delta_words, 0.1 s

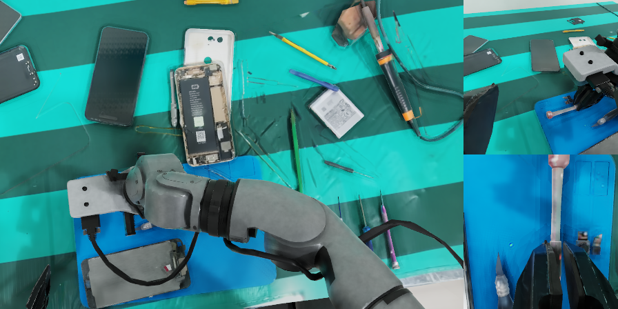R -158 832 70, -41 91 -6, -16 0 99, 8. L -255 678 -16, 28 24 93, 96 -7 -27, 80. Camera 859, 0 99 16, 100 0 0

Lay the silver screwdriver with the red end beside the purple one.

R up 30 near 4 tipnear 2 ccw 3 tipleft 1 close 8 L right 0 tipaway 0
